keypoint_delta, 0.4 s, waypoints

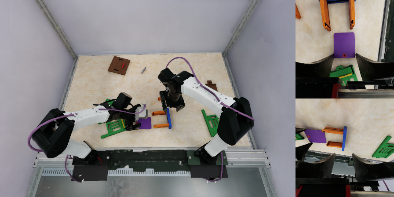R 104 736 334, -7 99 8, 98 5 17, 60. L -82 828 302, 67 74 1, 2 -1 -100, 77. Camera 862, -2 88 48, 100 3 0

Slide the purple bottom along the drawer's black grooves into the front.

R540511487450474499440498548 L503498501505502525496498501
